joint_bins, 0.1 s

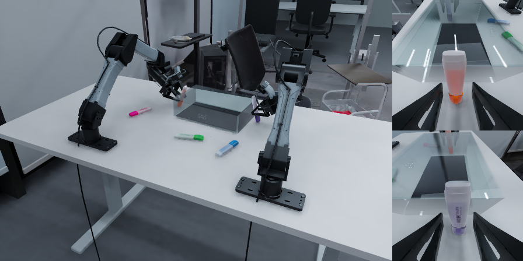R joints 5 132 95 -42 -56 -75, 449 -172 56, 5 84 -55, 100 -6 -1, 53. L joints -2 137 105 -62 55 93, 438 195 54, -6 -82 -57, -100 6 2, 54. Camera -723 -464 616, 78 39 -49, 44 -90 -1

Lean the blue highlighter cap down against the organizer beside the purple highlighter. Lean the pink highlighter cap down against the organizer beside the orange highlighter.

125 125 124 129 128 128 141 131 126 126 128 128 128 141
